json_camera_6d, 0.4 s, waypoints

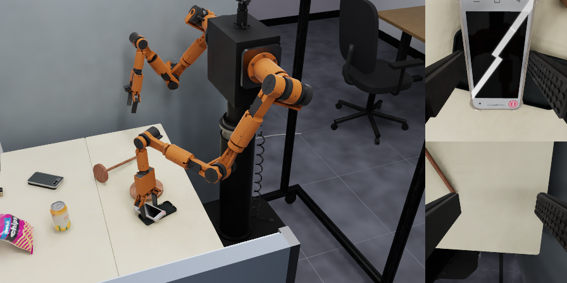R -390 -156 2216, -23 87 43, -39 -49 78, 72. L -258 281 1883, 3 85 52, 58 -45 69, 62. Base. Camera 1319, 0 -83 -56
{"right": {"position": [-0.390, -0.156, 2.216], "rotation": [-0.892, -0.008, -0.452, -0.391, -0.490, 0.779], "gripper": 0.072}, "left": {"position": [-0.258, 0.281, 1.883], "rotation": [-0.817, -0.278, 0.505, 0.576, -0.446, 0.685], "gripper": 0.062}, "base": [0.000, 0.000, 0.000]}

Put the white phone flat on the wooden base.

{"right": {"position": [-0.390, -0.156, 2.216], "rotation": [-0.892, -0.007, -0.452, -0.391, -0.491, 0.779], "gripper": 0.072}, "left": {"position": [-0.258, 0.253, 1.864], "rotation": [-0.822, -0.271, 0.501, 0.568, -0.448, 0.690], "gripper": 0.047}, "base": [0.000, 0.000, 0.000]}
